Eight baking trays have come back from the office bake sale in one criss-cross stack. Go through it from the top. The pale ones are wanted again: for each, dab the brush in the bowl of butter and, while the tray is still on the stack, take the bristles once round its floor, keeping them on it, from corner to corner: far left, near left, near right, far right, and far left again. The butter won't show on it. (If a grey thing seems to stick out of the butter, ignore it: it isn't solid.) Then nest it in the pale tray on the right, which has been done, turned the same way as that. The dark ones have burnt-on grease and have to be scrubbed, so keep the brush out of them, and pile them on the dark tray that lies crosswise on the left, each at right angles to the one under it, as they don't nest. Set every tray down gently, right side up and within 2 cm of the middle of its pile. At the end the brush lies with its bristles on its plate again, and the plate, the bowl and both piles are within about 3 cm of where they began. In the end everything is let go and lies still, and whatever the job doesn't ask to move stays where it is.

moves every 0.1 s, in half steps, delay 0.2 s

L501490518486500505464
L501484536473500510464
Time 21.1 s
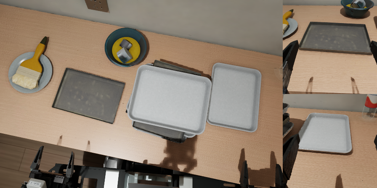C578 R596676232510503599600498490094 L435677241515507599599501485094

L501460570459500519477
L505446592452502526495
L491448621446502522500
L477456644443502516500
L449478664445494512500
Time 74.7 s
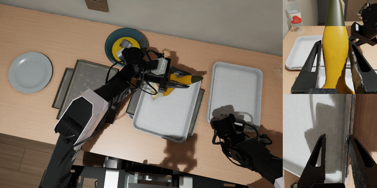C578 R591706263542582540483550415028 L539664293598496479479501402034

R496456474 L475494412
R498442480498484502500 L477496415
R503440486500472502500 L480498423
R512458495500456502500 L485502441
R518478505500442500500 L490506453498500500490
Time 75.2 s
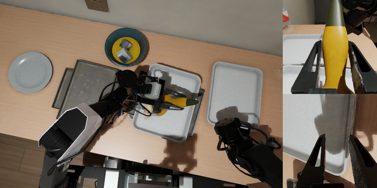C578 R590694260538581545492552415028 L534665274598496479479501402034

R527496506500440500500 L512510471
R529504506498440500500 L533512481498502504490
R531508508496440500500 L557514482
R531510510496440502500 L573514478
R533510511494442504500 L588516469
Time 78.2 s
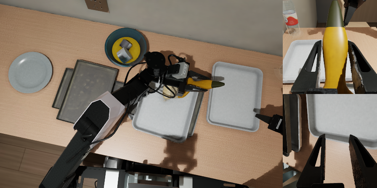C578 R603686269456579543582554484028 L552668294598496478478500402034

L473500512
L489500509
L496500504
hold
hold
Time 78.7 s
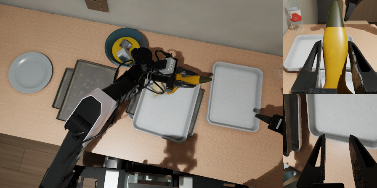C578 R603686269456579543582554484028 L546668296598497479479500402034

L496470500
R500498500 L494440500502498500490
R480494500502502500500 L471424510502490502490
R458492499504504498500 L447422518502482502490
R420492498504502498500 L409462539497472510490
R394490498504504500500 L384502553493464517490
R371494498502502500500 L364526563487458519490
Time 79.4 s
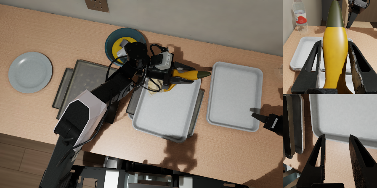C578 R596685270458579545581555480028 L538658299599501488488498401034

R361498497502502500500 L360530561487456519490
R360508501502498500500 L358530559490458521490
R364516502500496500500 L356530557489460519490
R384522507 L354532557489460519490
R400528510500496500500 L354536557489460519490
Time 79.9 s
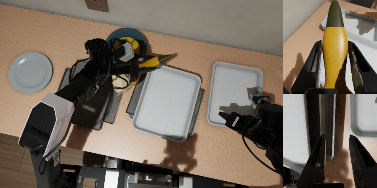C578 R565686271462579548580554474028 L506668314596519521524488404034

R433524509 L354538553487462517490
R454516506502496502500 L352538552489464517490
R480506504 L349540550489464517490
R492502501 L349542548487462517490
L349546546487462517490
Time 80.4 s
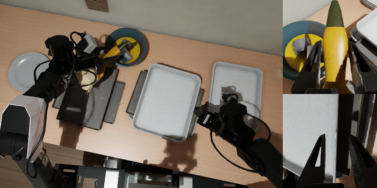C578 R550690273460578547580555476028 L472677326581536546553486417034

L349546546489464517490
L349550542487464517490
L349552540487462517490
L348554536487462517490
L346556532485464515490
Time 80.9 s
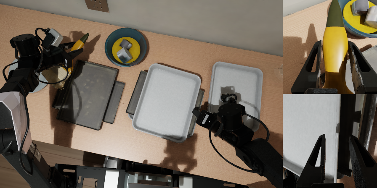C578 R550690273460578548580555476028 L437687335558551563578490438034

L348558528485464515490
L348558526487464517490
L373564518489470513490
L397568512493476511490
L440562507494486506490
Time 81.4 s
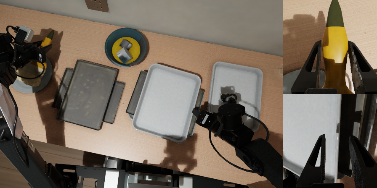C578 R550690273460578548580555476028 L403698342530564571593498463034

L470550504498494502490
L490530501
L496516498
L496508498
L496504500
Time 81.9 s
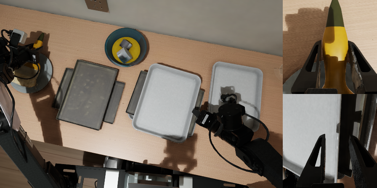C578 R550690273460578548580555476028 L395706343523565572595500469034

L496506498
L496506498
L496504498
L498504500
hold
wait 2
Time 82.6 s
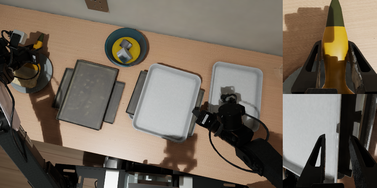C578 R550690273460578548580555476028 L395707343523566572595500469034

hold
hold
hold
hold
hold
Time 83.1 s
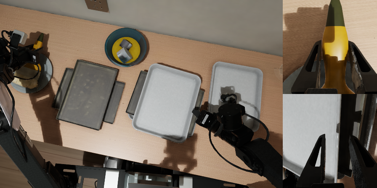C578 R550690273460578548580555476028 L395707343523566572595500469034

hold
hold
hold
hold
R496512506 L500510498494500500490
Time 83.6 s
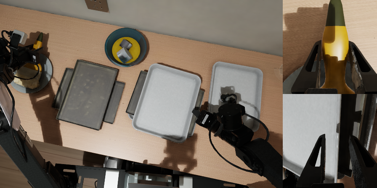C578 R550690273460578548580555476028 L395707343523566572595500469033

R491524511498500498500 L500520498488500503490
R487532513 L500524500486500503490
R487532515 L502524502486500503490
R489524515 L504526502486500503490
R491518513 L504528502486500503490
R494508506502500500472 L504524500486500503490
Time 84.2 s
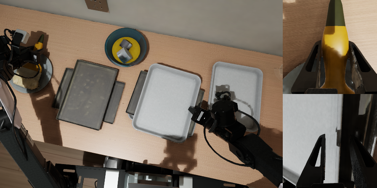C578 R547696277461579547580554476028 L394711342521573565595500470033

R496502502502500500472 L504522500488500503490
R500500500500500500486 L504514502494502502526
L502508502498502500526
R500496500 L502502500500500500521
R500496500 L502498500
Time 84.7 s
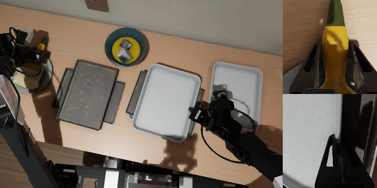C578 R547698277461579548580554475005 L394714343519578560595500470054

R502474500502500502496 L500472496
R506452500 L499446492
R535450507502498500496 L505410486504500502500
R562450519504498502496 L509384481508500503500
R605468532504500504496 L547402464508500503500
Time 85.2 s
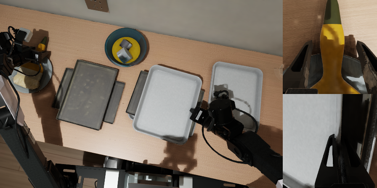C578 R549695276462581544582552476005 L395708341519579559595499470057

R631484538504498504496 L581428454506500502500
R649496539502502502496 L621458436
R652498540500502502496 L637470431500504500500
R651500538500502504496 L643476427494504502473
R653500538500502504496 L643474429494504502473
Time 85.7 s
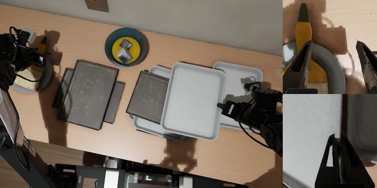C578 R578693281457581540583553481005 L413696329517578560596501471057

R653506534502502502496 L645476431494506500484
R649508535504502502496 L645480429490506501500
R618526525 L643482429488506503500
R590542519504504502496 L645486429488506503500
R545538509 L645490427488506503500
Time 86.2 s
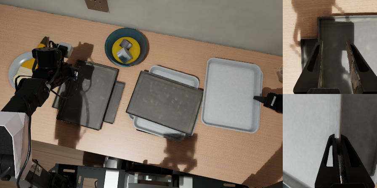C578 R612697289456580540583554483005 L445692313514584553596500473031

R521528506504502502496 L647492426486508503500
R504508504 L645492431488508503500
L643496435488508503500
R502494502 L628518444488508505500
R502492504 L613532457492506505500
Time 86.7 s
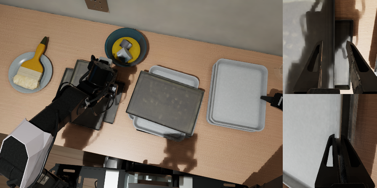C578 R618704289456580541582554483005 L477690297512589544596500474031

R502492504 L578534472494504502500
R502494504 L553528484
R502494502 L524516494
R500496502 L510508497
L502504498
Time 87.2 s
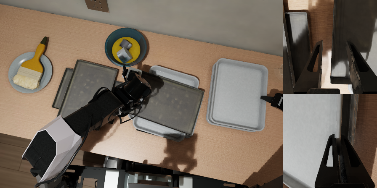C578 R618704290455579542582555483005 L494694291513591540596500471031

hold
hold
hold
R498508498500500494496 L499522510500504500500
R498516496499498488496 L496540520500508500500
R496522494497498488496 L494546523
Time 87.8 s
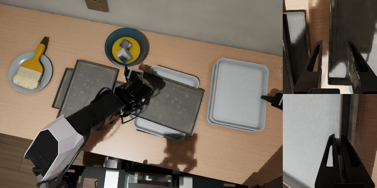C578 R619703290457580543583553484005 L495695292513590541595499470031

R494526494495500490496 L493544517
R496516496498500494514 L499526510500500500470
R496502496498500498511 L498514502500500500470
R498494498498500500521 L498504500500500500484
R502494498498500500513 L496506498
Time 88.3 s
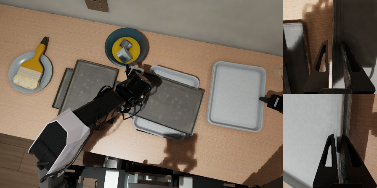C578 R618706289462583542587547484016 L495701296514590542595500468002

R508494497498500500507 L496504498
R512494495 L496504498
R518478495 L496482498
R519462492 L498460498498500498499
R511442483500502498500 L494428498498500496499
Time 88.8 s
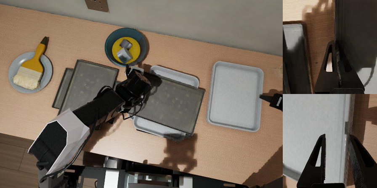C578 R619702289461582541586548484028 L494701295514590541595500468002

R500432474502500498500 L498400506503500492499
R466450448502500502500 L475400514509498487499
R438478431502502504500 L447416516511496487499
R426504419497502508500 L399448516508494493499
R426514425495500510500 L373464518506494496499
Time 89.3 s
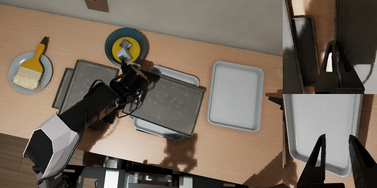C578 R615688281461580545586550486028 L488688295515591538595499467002

R446520444493500509500 L357472519506490496499
R463522459492500507500 L355472521508488495499
R482518479 L353474521510490497499
R493512490 L353478521508490497499
R500508496 L351484522506488498499
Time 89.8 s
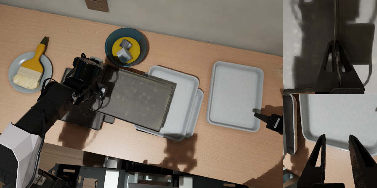C578 R603690270456578544582555485028 L456687297513592537595499469002

R500508496 L351488522506488500499
R500508496 L363514519504488500499
R500508496 L377536516502490498499
R500508498 L415562511502492498499
R500506498 L444580506500494500499
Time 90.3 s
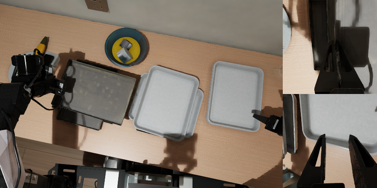C578 R603690270456578544582555485028 L424689301512591541596499472002

L478564502
L494542502
L500514506
L500500506
L500494506
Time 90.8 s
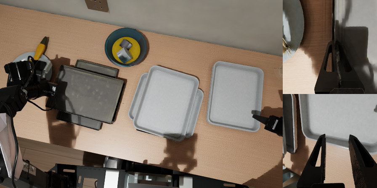C578 R603691269456578543582555485028 L417704301511592539597499475002

L501490508
L503492508
L502490506
L500492506
L500492506
L500494504
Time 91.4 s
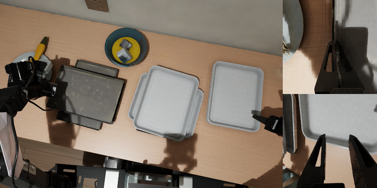C578 R603691269456578543582555485028 L417704301512591539597498475002

L500496502
hold
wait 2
L500512500
L500526500
L500532498
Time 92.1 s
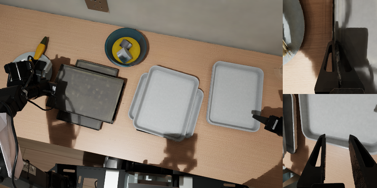C578 R603691269456578543582555485028 L417703302511591541597499475002

L502534494498500502499
L502520494498500502525
L502508496498500500525
L499482492498500500517
L497460488
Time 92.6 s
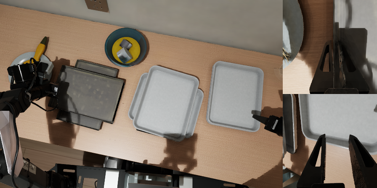C578 R603691269456578543582555485028 L417707303511590542597500475023

L484448501498500502533
L471446516498500500532
L444480552500502498519
L420516582502504498500
L407552599498502498500
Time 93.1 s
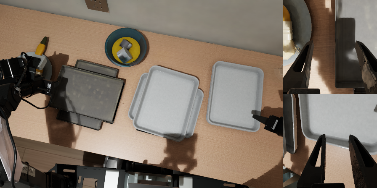C578 R603691269456578543582555485028 L413693306514588545596499472057

L408568603494500496500
L423574594488500499500
L438580585484500501500
L465562561486500503500
L479542542490500505500
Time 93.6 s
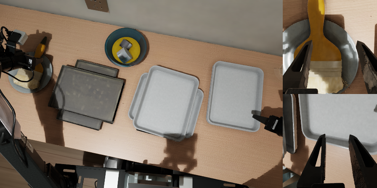C578 R603691269456578543582555485028 L395698331515588546595500470057

L493530519492502503500
L499522508
L500522496494500500500
L500520494494500500500
L502516496
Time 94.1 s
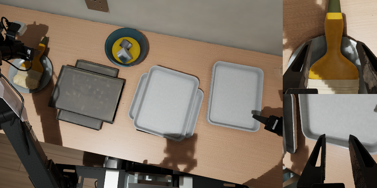C578 R603691269456578543582555485028 L392701337514588545595501470057

L502516496
L500514496
L500508496
L500504498
hold
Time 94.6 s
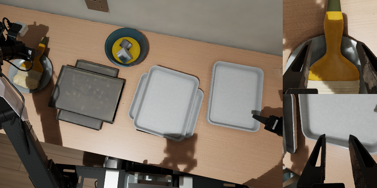C578 R603691269456578543582555485028 L393703336513589543595500470057

hold
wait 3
L502514506
L503530510498500500500
L507540513
L507546515
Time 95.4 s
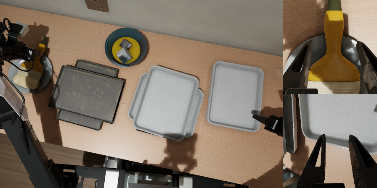C578 R603691269456578543582555485028 L393705337513589543595501469057

L507544515496498498500
L507542515
L505534518
L505526516
L503514510500500502460
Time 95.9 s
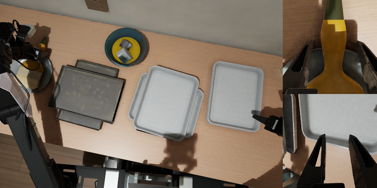C578 R603691269456578543582555485028 L394714341513590541595500470057

L500506504500500500460
L500500502500498500460
L500500502502498500467
L500500502502498500467
L500498500500500500467
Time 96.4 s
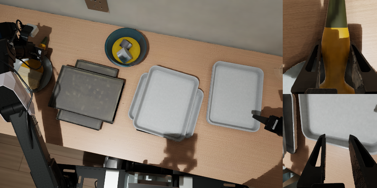C578 R603691269456578543582555485028 L394716342513590541595500470034

L502464502508500497490
L502432502518500497490
L510392501530502494490
L516360499537504491490
L548360502535512487490
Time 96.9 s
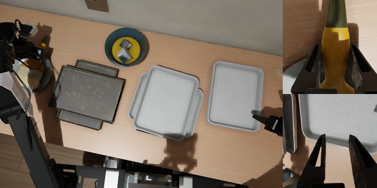C578 R603691269456578543582555485028 L396710342517587547595499469034

L579376504531518484490
L609404510523524484490
L627426510515530485490
L637430511515534483490
L635428512517532483490
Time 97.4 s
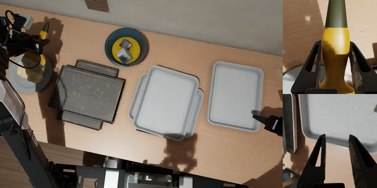C578 R603691269456578543582555485028 L416687343537573558588492453034

L633428508521532482490
L635426504523532480490
L637424501526532478490
L636424500528534476490
L636430494530534476490
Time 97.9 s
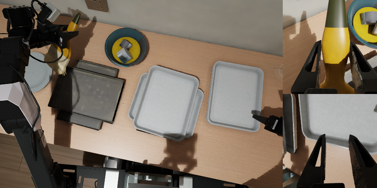C578 R603691269456578543582555485028 L448672346564555554571487430034

L634442492530534474490
L629452488530534472490
L623458486530534472490
L616478491526530476490
L612498499523526480490
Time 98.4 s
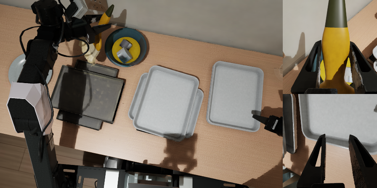C578 R603691269456578543582555485028 L479658344587525542545493411034

L601520510513516487490
L590538519506508494490
L563528515506504498490
L543510511506502498490
L520496504
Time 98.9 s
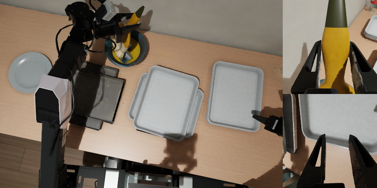C578 R603691269456578543582555485028 L502662346594512532533498406034

L506490502
L500490500
L500490500
L500488500
L500488500
L500490500
L500492500
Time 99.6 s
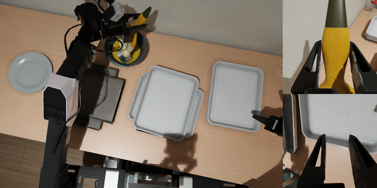C578 R603691269456578543582555485028 L504662347594511532533499406034

L500494498
L500496498
hold
hold
hold
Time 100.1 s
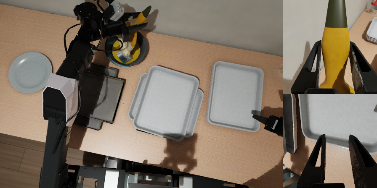C578 R603691269456578543582555485028 L504660347594510533533500406034

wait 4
L500522500
L498544500
L498564500
L498570502
L498558502
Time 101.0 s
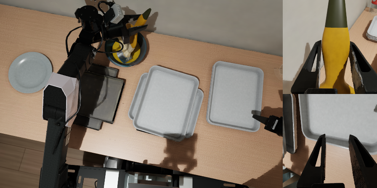C578 R603691269456578543582555485028 L504666347594509533533500406034

L496548502
L496526502
L496516502
L496496502
L496476502
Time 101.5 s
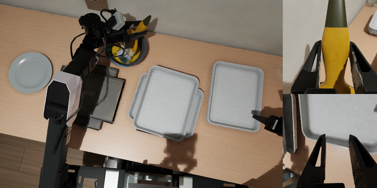C578 R603691269456578543582555485028 L505672346594509532532501405034

L500440498498502502490
L503402492504504502490
L529404460506514502490
L555428430506524502490
L579472404502534502490
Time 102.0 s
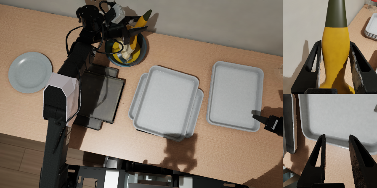C578 R603691269456578543582555485028 L505660344595511530530500405034

L586496393500538504490
L586506387498538506490
L585510385496538506490
L582512387498538504490
L578518390498536504490
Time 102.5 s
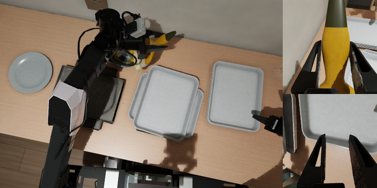C578 R603691269456578543582555485028 L525658320599515500500501400034

L563534411498526504490
L553546430498518502490
L533548455496510502490
L520540474498506502490
L507520489
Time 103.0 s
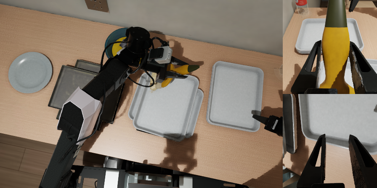C578 R603691269456578543582555485028 L539665300596517480480499402034

L502506498
L500504500
hold
hold
hold
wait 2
